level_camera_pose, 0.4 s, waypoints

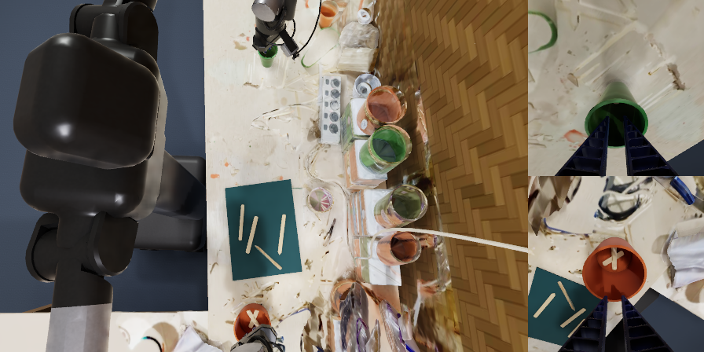R -33 934 -244, 0 100 0, -81 0 -59, 20. L 12 1023 641, 0 100 0, -72 0 -70, 20. Camera 1102, 0 98 19, 100 0 0
R492733189500600500419500441020 L503756410500600500428500430020

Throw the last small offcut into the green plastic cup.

L503740410500600500428500431060
